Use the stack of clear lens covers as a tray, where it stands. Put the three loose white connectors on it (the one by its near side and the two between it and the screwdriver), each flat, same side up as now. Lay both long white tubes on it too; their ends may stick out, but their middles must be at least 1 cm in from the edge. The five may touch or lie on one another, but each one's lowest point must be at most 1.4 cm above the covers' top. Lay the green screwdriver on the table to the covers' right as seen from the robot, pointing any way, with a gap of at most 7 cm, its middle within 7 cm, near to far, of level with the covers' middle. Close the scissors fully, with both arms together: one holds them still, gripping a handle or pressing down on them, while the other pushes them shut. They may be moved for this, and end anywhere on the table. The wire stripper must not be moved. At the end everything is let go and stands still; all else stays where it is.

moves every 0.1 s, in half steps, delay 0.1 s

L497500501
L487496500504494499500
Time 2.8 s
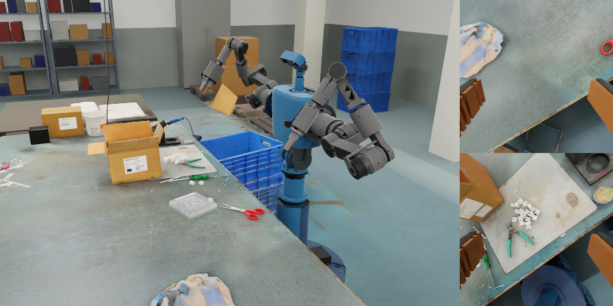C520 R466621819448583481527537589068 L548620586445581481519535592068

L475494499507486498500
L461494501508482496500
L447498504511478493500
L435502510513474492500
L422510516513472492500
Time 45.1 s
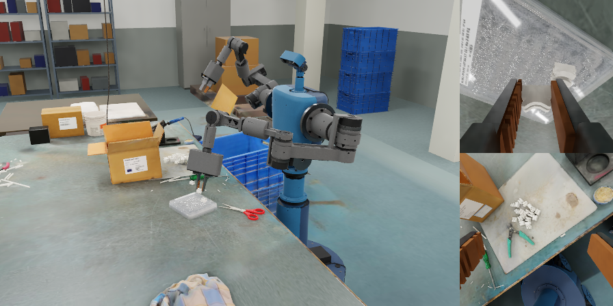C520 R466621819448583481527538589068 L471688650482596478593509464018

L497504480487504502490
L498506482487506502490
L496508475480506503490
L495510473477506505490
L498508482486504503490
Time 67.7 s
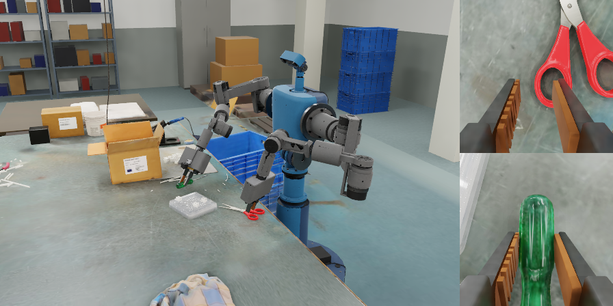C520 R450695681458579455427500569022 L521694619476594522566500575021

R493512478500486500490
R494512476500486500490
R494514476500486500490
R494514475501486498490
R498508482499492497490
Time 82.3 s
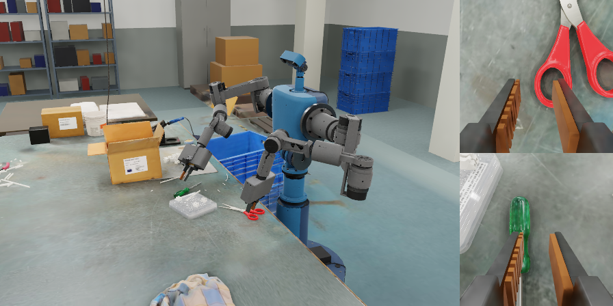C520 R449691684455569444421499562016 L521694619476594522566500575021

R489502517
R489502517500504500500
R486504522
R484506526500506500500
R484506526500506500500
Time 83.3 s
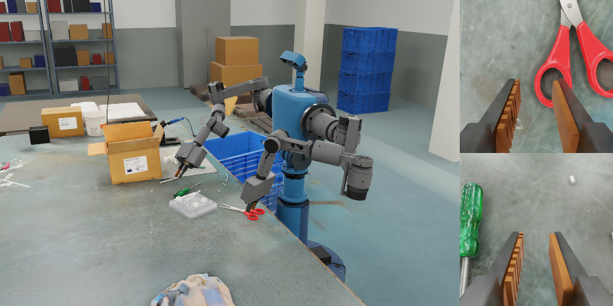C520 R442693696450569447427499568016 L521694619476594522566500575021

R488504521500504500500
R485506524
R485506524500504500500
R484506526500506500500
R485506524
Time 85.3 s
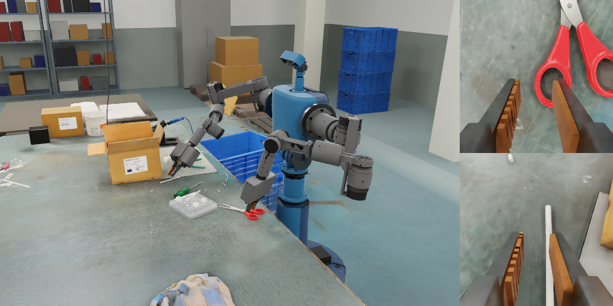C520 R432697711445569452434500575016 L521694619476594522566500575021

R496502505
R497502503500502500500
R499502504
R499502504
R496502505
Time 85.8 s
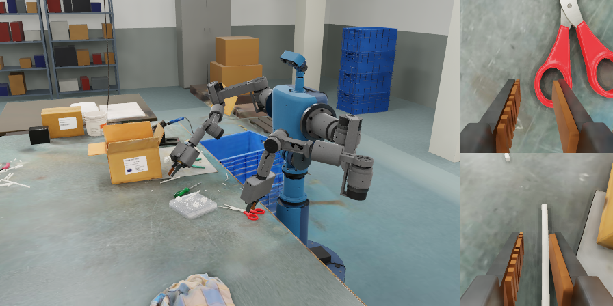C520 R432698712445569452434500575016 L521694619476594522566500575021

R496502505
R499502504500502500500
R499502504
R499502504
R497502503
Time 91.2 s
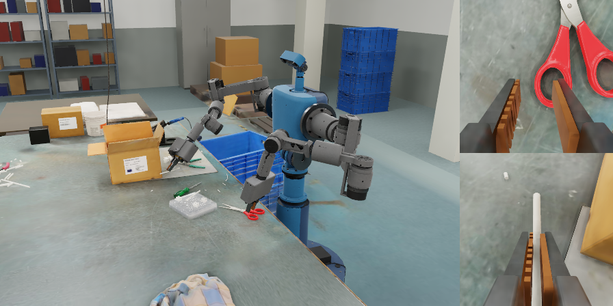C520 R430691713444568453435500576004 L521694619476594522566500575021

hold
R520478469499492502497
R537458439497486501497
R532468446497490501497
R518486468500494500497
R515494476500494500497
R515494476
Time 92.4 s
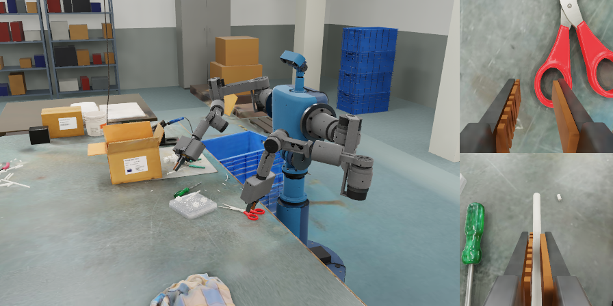C520 R440685697449567446427499568004 L521694619476594522566500575021

R512496479498494499497
R515496476
R515498476500496500497
R516498474500494500497
R516496474
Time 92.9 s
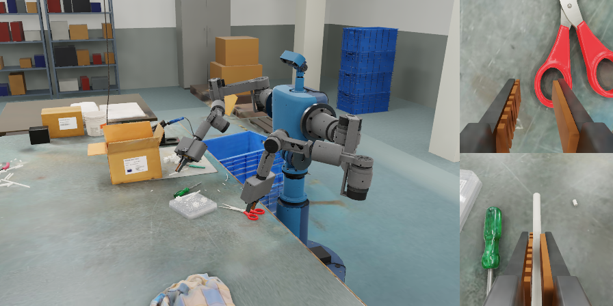C520 R444684691452567444424500565004 L521694619476594522566500575021

R518496474499496502497
R512498485
R510498484498496499497
R512498479
R515500476500496500497
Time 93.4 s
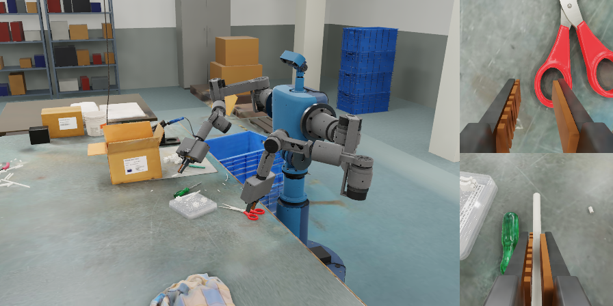C520 R447683686453566442422500563004 L521694619476594522566500575021

R516500474499494502497
R516498474
R517498476500496500497
R518498474500494500497
R510500484
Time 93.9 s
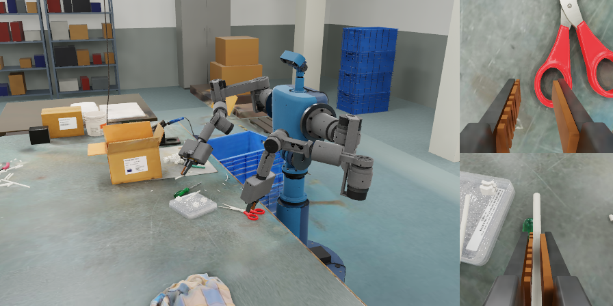C520 R451683680455566440420500560004 L521694619476594522566500575021

R510500484500498500497
R514502479500496500497
R518502474497494501497
R516502474
R516502474500496500497
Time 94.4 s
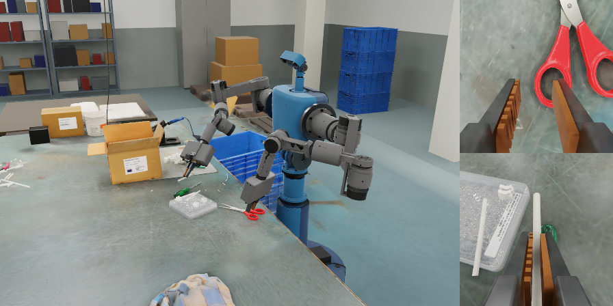C520 R454683674457565437418500557004 L521694619476594522566500575021

R518502474500494500497
R515500476500494500497
R510500484
R512502483498498499497
R514504479498496499497
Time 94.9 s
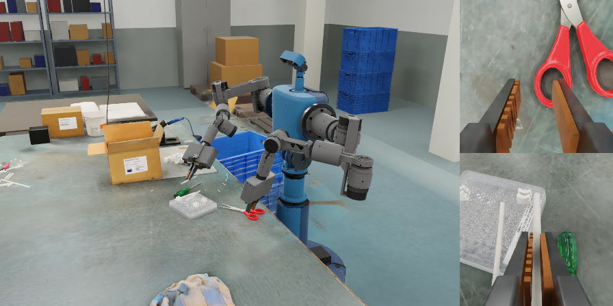C520 R457684669459565436415500553004 L521694619476594522566500575021

R515506476
R515506476499496502497
R518506474499494502497
R518506474
R517506476500496500497
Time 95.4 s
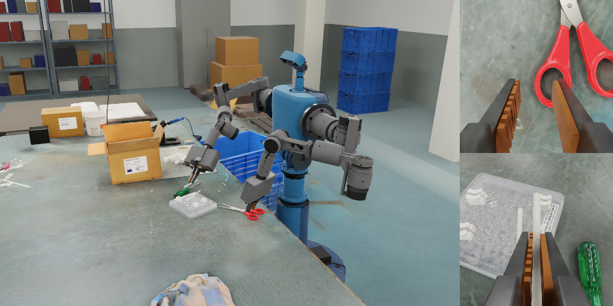C520 R461685663461564434414500550004 L521694619476594522566500575021

R512504485
R509508486498496499497
R511514483
R512516479500496500497
R514516478499494502497
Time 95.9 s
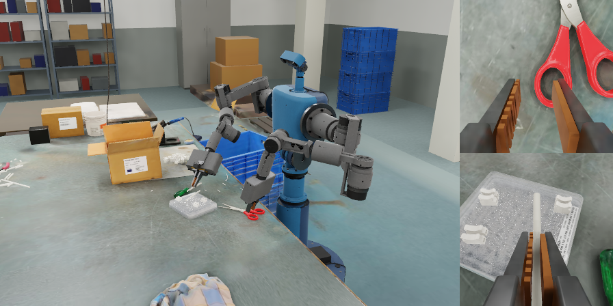C520 R464687658463564432412500547004 L521694619476594522566500575021

R516516480498494499497
R513516481
R512514483500496500497
R509510488
R505512493
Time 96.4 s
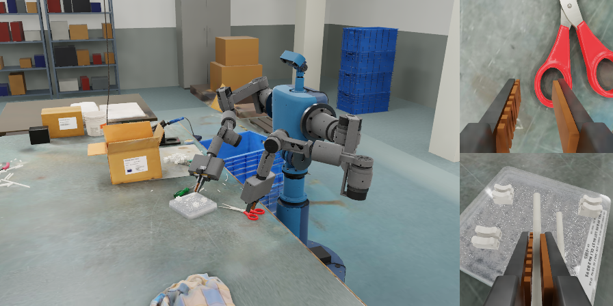C520 R467691653466563431410500543004 L521694619476594522566500575021

R504516495
R503510497
R501506498
R501506498
R500504500500500500514
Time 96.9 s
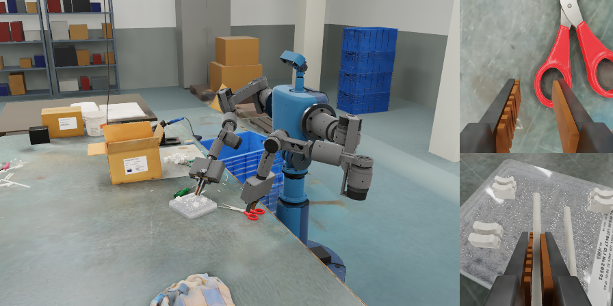C520 R467694652466564431410500543004 L521694619476594522566500575021

R500502500500500500512
hold
hold
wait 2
R500470500
R500440500
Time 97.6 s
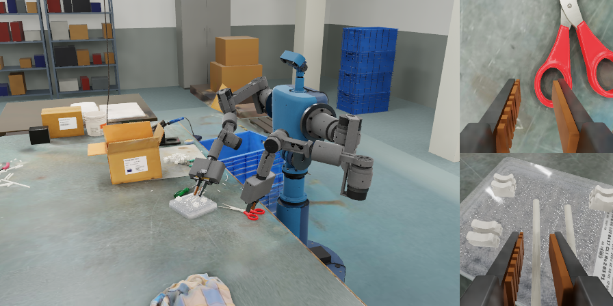C520 R467693652466564431410500543016 L521694619476594522566500575021

R500458500
R498488499
hold
hold
hold
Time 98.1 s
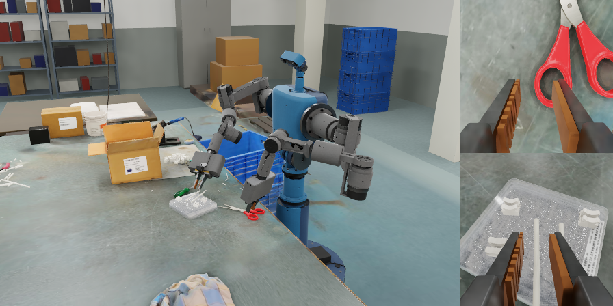C520 R467687652466563430410500543016 L521694619476594522566500575021

hold
L500510500498498499500
L500518500
L502520501
L502518501
L502514501
L502512501
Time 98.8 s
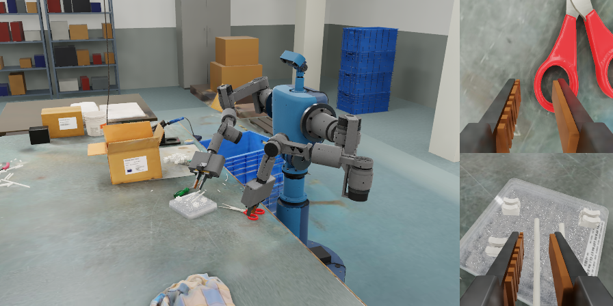C520 R467687652466563430410500543016 L521698619476595521565500576021

L502512501
L500512500
L500512500
L500510500
L500510500
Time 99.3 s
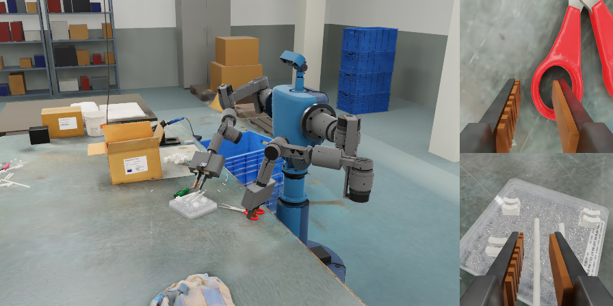C520 R467687652466563430410500543016 L522702619476595521565500576021

L500506500
L500504500
L500504500
L502504501500500500479
L500502500500500500479
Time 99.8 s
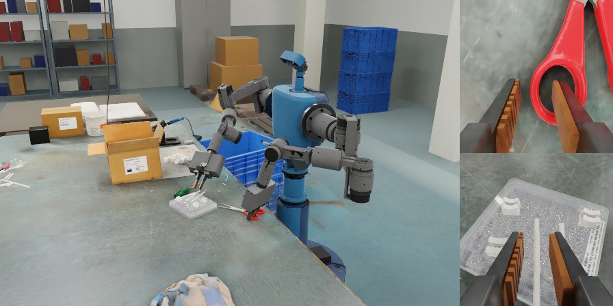C520 R467687652466563430410500543016 L522703619476595521565500576014

L500500500500500500494
L500500500500500500494
L500500500500500500494
L500486500
L500472500
L499480502
L500494500
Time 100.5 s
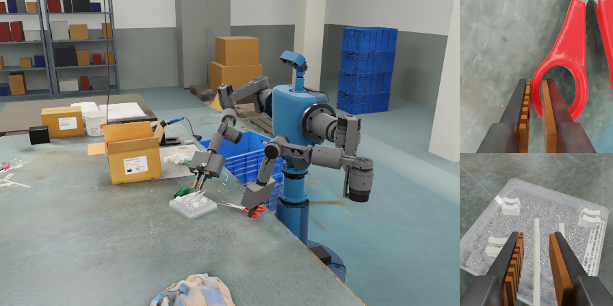C520 R467687652466563430410500543016 L522700619476595521565500576007

hold
hold
R512502502499496502495 L493500508
R524502504497494501495 L488500517
R527504508498494499500 L486498521
R525504507498494499500 L487498519
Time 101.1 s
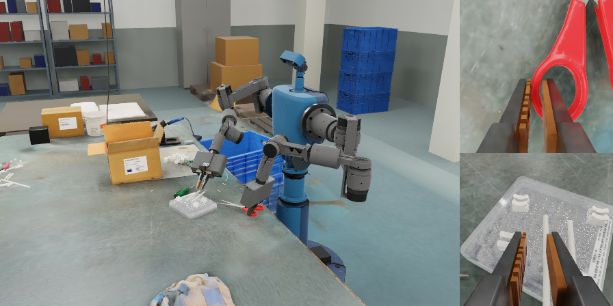C520 R471687652468563429408500540013 L521700621476595521565500576007

R526504505498494499500 L487498519
R526506505500494500500 L487498519
R526504505499494502500 L486500521
R520504503 L489500513
R518504504498496499500 L489502513
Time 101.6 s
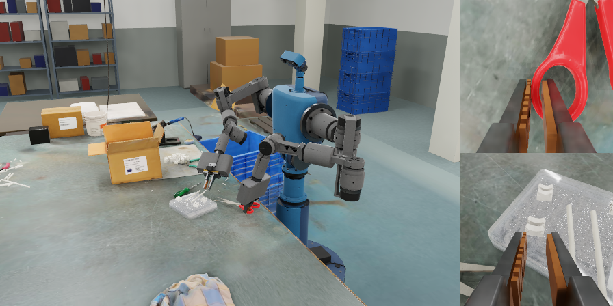C520 R478688654472561426406500535012 L517699626476595521565500576007

R524504504498494499500 L488504517
R526504505 L487506519
R528504504500494500500 L487506519
R528506504497492501500 L487506519
R526506505497494501500 L487508519
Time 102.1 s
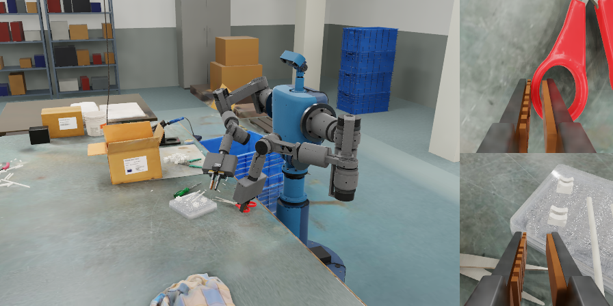C520 R485689655476560424405500530012 L513701631476595521565500576007

R526506505500494500500 L489508519
R518502502 L491504514
R518502502498496499494 L496502505
R524504504497494501494
R526506505497494501500 L499502502
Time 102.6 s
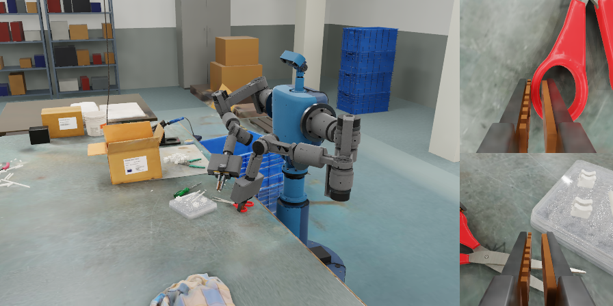C520 R491690656480560422403500525004 L512702633476595521565500576007

R528506504498494499500
R528506504500494500500 L499502502
R526506503500494500500 L498502499
R528504504498494499500 L498502499
R518504502 L499502502
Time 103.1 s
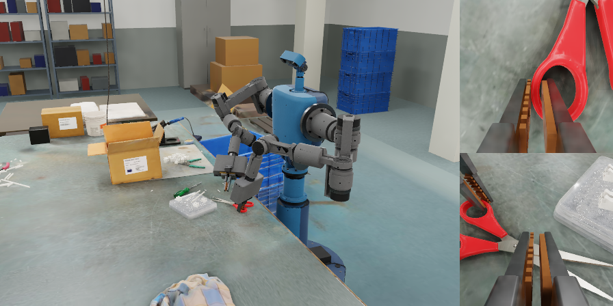C520 R499691657484559420402501520004 L511702633476595521565500576007

R519506500499496502496
R525506501497494501500
R529506502498494499500 L500502500
R526506503500494500500
R526506503498494499500
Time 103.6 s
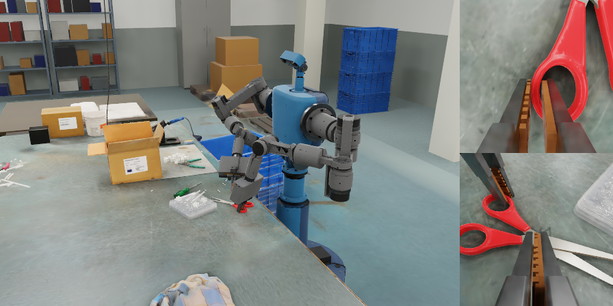C520 R505693657488557419401500515000 L511703634476595521565500576007

R527506501498494499500
R525508503499494502500 L500502500
R521506501499494502500
R518506498
R516508497498496499500
